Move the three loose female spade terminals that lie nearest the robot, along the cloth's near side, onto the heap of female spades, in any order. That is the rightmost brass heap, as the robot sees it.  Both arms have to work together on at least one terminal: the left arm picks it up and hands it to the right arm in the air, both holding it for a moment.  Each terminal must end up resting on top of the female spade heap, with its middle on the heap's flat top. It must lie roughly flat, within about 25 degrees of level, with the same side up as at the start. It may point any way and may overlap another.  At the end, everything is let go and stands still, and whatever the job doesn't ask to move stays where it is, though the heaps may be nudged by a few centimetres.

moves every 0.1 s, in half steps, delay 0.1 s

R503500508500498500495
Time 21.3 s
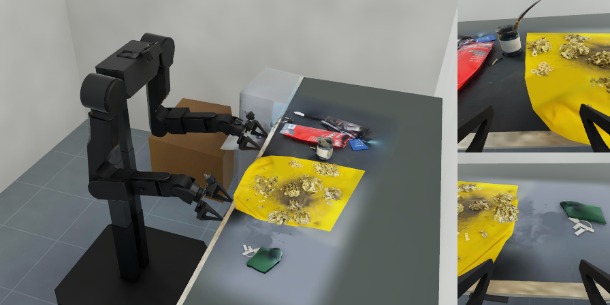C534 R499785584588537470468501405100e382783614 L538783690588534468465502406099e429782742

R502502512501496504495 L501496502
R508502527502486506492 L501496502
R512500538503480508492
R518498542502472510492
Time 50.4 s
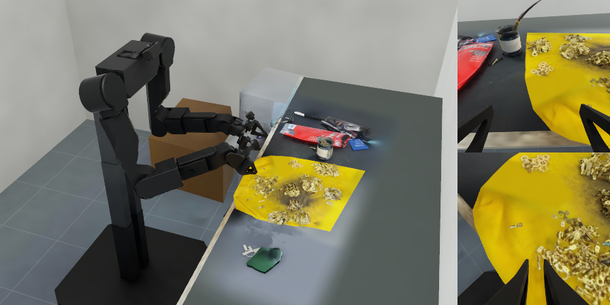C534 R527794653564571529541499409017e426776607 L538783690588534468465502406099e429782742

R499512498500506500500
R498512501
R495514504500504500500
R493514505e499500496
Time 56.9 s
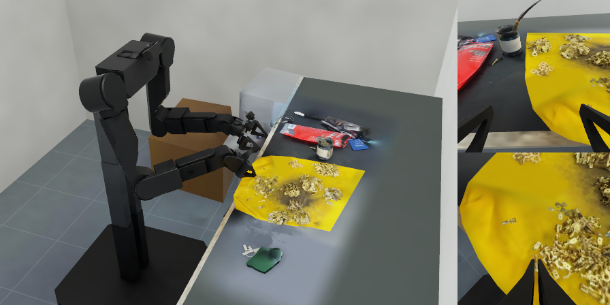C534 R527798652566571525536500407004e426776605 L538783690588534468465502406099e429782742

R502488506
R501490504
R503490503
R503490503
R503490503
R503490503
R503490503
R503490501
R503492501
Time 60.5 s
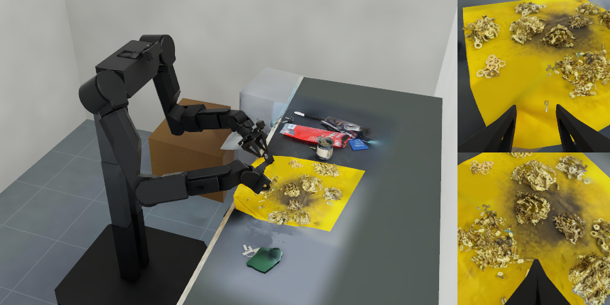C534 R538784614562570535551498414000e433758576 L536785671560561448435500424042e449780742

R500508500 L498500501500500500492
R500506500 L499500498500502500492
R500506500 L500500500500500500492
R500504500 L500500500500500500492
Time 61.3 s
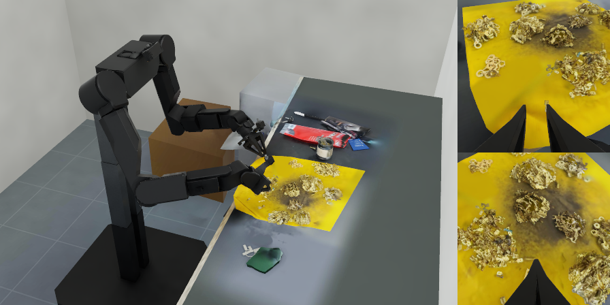C534 R538785613561571535551499414000e433758576 L536785671559561448434500424023e449780742

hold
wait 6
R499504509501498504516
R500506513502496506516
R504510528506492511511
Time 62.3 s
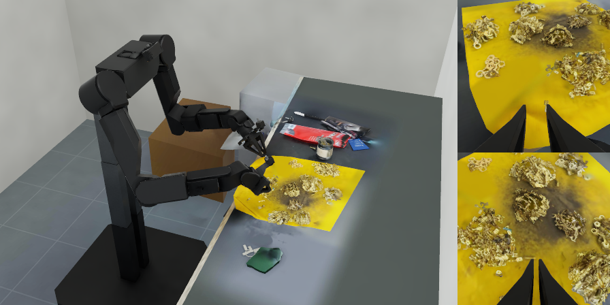C534 R537786613560572536551500414015e435757577 L536785671559561448434500425023e449780742

R510508543508486516500
R514508548506484517500
R513510540503488514500
R505516532503490514500
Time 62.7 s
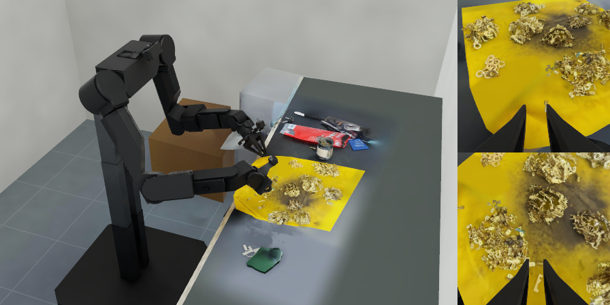C534 R538788620548576543557510419016e439756579 L536785671559561448434500425023e449780742

R503512525502494510500
R504508518501494508500
R504506516503492508500
R504508511503494508500
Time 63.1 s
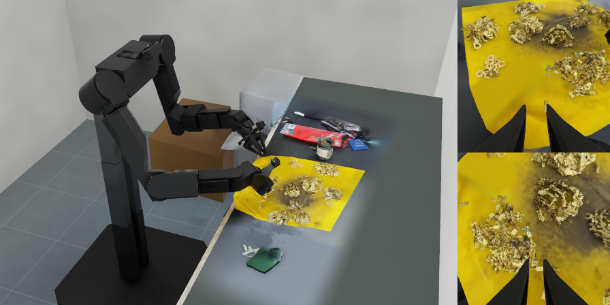C534 R538792622541578547560516421016e442754580 L536785671559561448434500425023e449780742

R504506511502496506500
R502506512502496506500
R501506515504496505500
R505504513
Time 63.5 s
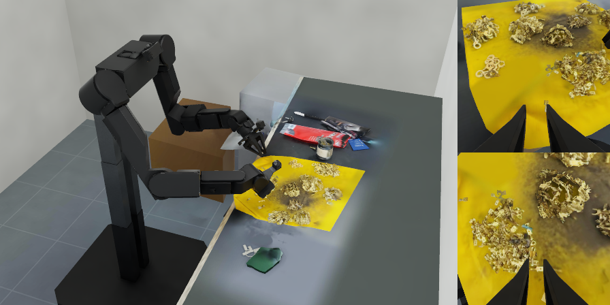C534 R537794622536579549560520423016e444754581 L536785671559561448434500425023e449780742

R504502511
R504498511
R505494513
R505494513
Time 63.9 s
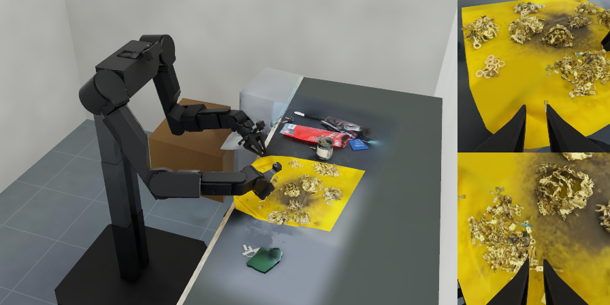C534 R537795622536580549560521423016e445753581 L536785671559561448434500425023e449780742

R505494513
R505494513
R505494513
R504494511
R504494505
hold
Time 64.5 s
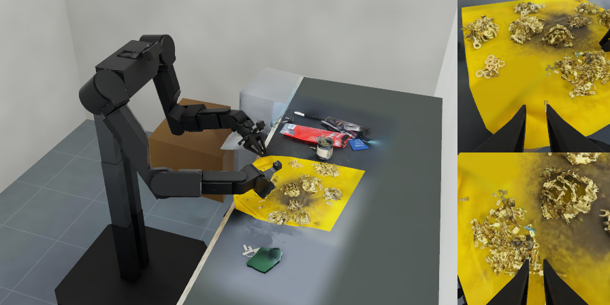C534 R537795623535579550561521423016e445753582 L536785671559561448434500425023e449780742

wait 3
R499502503
R498504505
R496508506
R493512505
R493514505
R492514503
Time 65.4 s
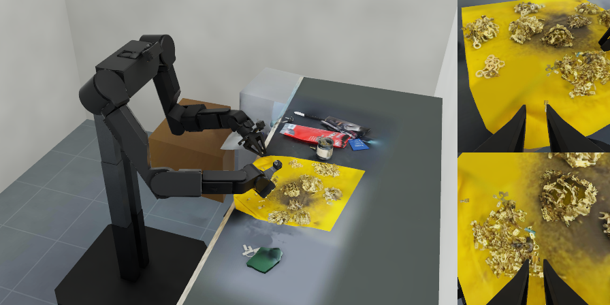C534 R538795624536579550561520423016e445753582 L536785671559561448434500425023e449780742

R492516503
R491516503
R490518502
R492516503
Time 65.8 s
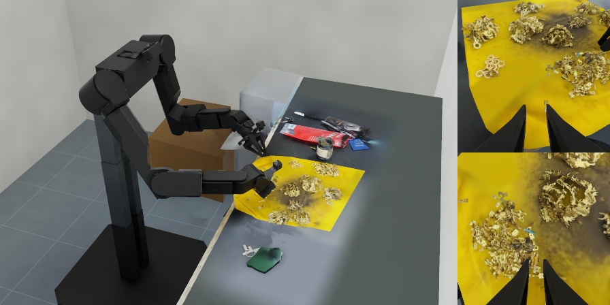C534 R538795624537579549561520423016e445753582 L536785671559561448434500425023e449780742

R492518503
R490520502
R490516502
R490514502
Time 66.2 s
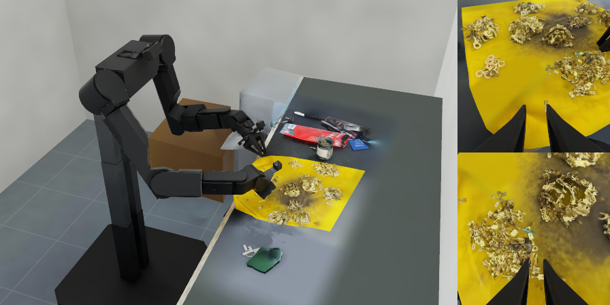C534 R538796624537579549561519423016e445753582 L536785671559561448434500425023e449780742

R490514502
R490516502
R490516502
R490514502
R490514502
R490514502
R490514502
R491514503
R491514503
R492512503
R496508501
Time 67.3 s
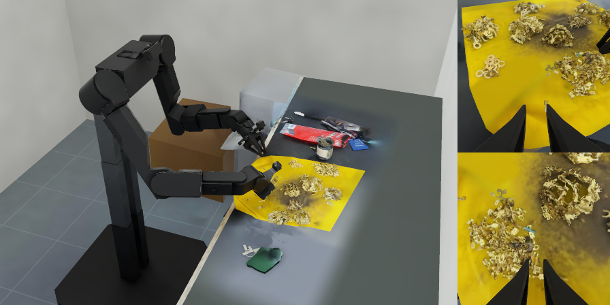C534 R537797624537579549561520423016e445754582 L536785671559561448434500425023e449780742

R496508501
R496508501
R496506501
R496506501
R496506501
R496506501
R496506501
R496504501
R496504501
R496504501
R498502501
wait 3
R498502501
R496502501
R498502501500500500495
R498500501500500500495
R498500501500500500494
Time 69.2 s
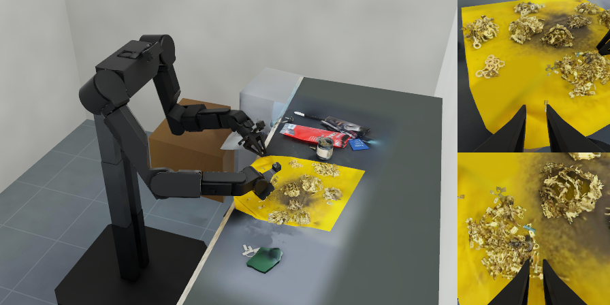C534 R537797624536579550561520423011e445754582 L536785671559561448434500425023e449780742

R498500501500500500495
R497500499500500500495
hold
hold
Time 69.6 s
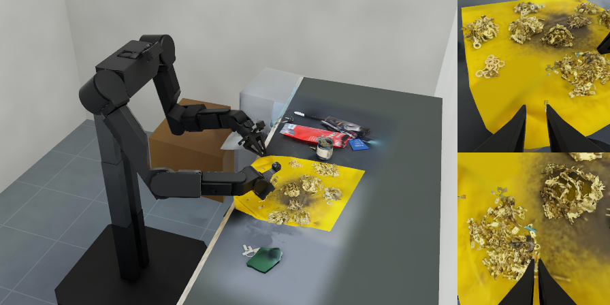C534 R537797624536579550561520423004e445754582 L536785671559561448434500425023e449780742

hold
R499496498500500500506
R501492497
R501488497
R506484498
R506484498
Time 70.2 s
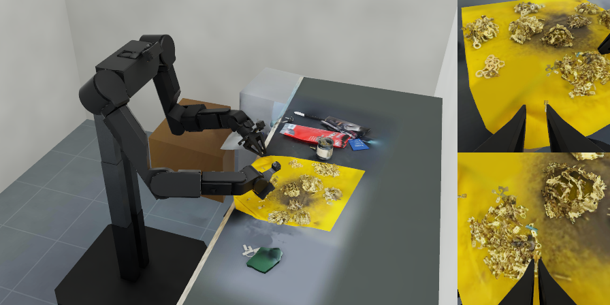C534 R537797624535579549561520424004e445754582 L536785671559561448434500425023e449780742

R506486498
R508486497
R508488497
R507488495
R508488497
R508488497
R507488495
R507488495
R507488495
R507488495
R507488495
R507488495
R508482497 L499504498503502501500
R507476495 L498510494503504503500
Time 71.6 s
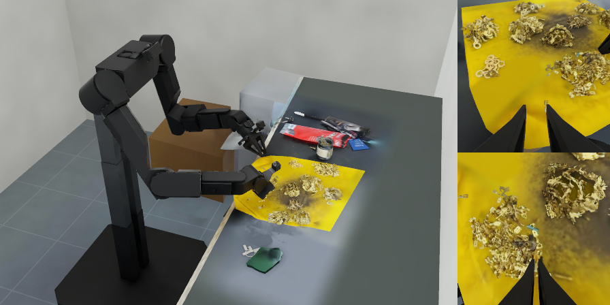C534 R536797624535579550561521424004e445754582 L536785671559562448434500425023e450779742

R507466491500502494500 L499520485507508506500
R508458486499502492500 L497528480510512511500
R511458466496502489500 L497528480509512512500
R514466439495502487500 L499526485507510508500
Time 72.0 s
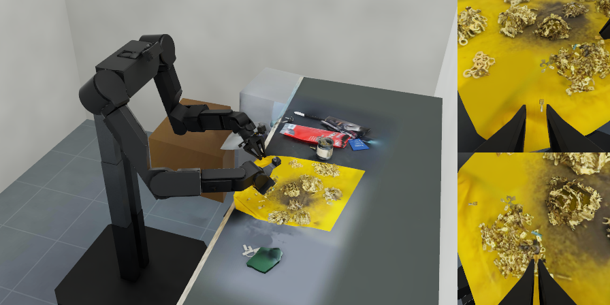C534 R537791626537578550562519424004e444753581 L536789667552568447429500430023e453779742

R516476411493506486500 L500524494507508506500
R522478398492508484500 L499520496504506505500
R520480422493506488500 L499510498
R520484420492508490500 L497508499
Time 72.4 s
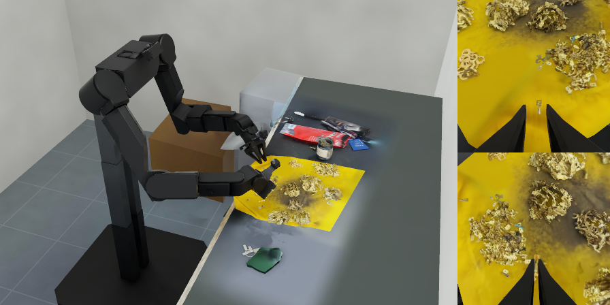C534 R539789613545575548562512423004e442751576 L536792667548571448426500432023e456778742

R518484423493506488500 L497506497
R516484417492508490500 L497508497
R515486420492508490500 L497506499
R514486435495506491500 L497504499
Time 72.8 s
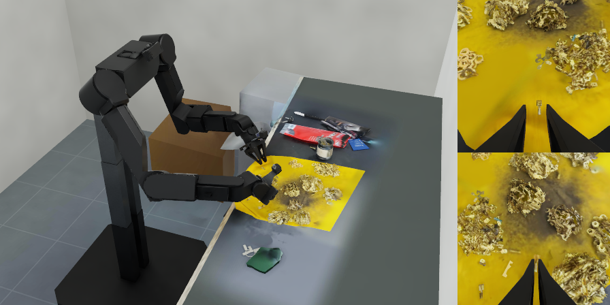C534 R542788604552572545562505422004e441748572 L536793667548571448426500433023e456778742

R513490442495506493500 L497504499
R510490447495504493500 L497504499
R508492452495504498500 L497504499
R507494455495504498500 L497502499
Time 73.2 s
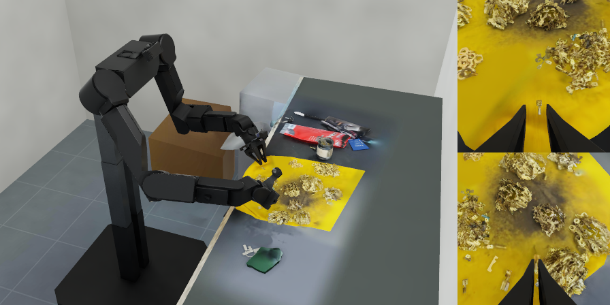C534 R543788599554571545561503421004e441746570 L536793667548571448426500433023e456778742

R508494459497504497500 L497502499
R507496461496504500500
R504500464494504500500
R504502471496504500500
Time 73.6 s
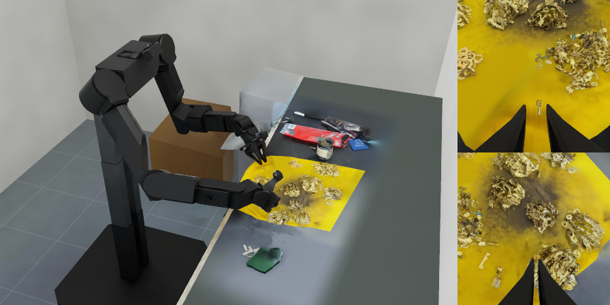C534 R544789597555571544561502421004e442745570 L536793666548571448426500433023e456778742

R503502473
R502502476
R502496478
R503494480
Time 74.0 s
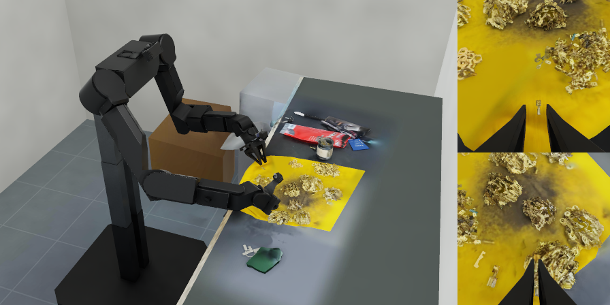C534 R544790596556570544560502420004e442745570 L536793666547571447426500433023e456778742

R503494480
R503494480
R504492482
R504492482
R504492482
R504492482
R504492482
R502490482
R501494485
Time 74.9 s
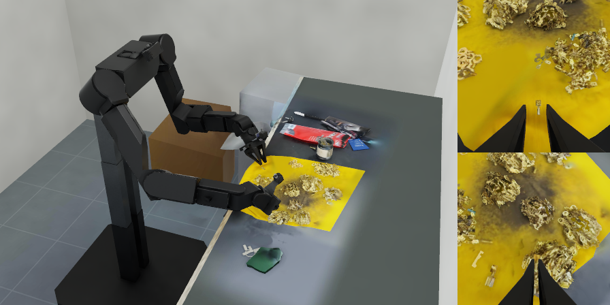C534 R544790595556571543560501420004e442744570 L536793666547571447426500433023e456778742

R499498492
R500498496
hold
R500498496
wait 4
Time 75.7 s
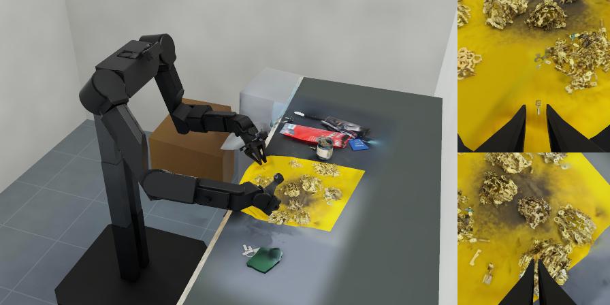C534 R544789594556571543560501420004e442744569 L536793666547571447426500433023e456778742

hold
hold
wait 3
R498504501 L496506500
R499508503 L492514496
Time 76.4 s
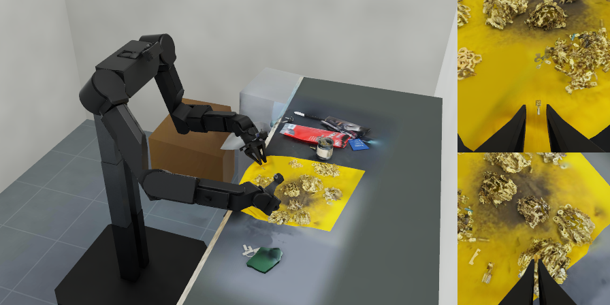C534 R544789593556571542560501420004e442744569 L536793666548570447426500433023e456778742

R500514504 L492516496
R498520505 L491520499
R498516507 L494516500
R499514509 L496510501
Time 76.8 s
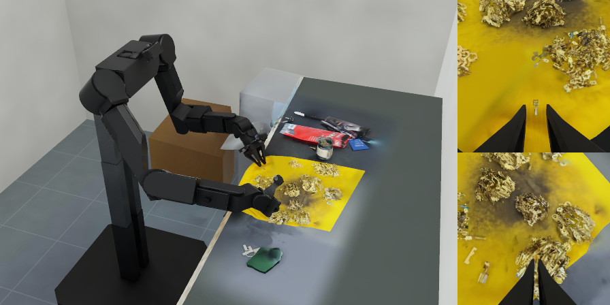C534 R544791593557571542559500419004e442744569 L535795666547570447426499433023e455778742

R500514511 L498508501
R499514513 L498510501
R499512515 L497510499
R499510515 L496510500
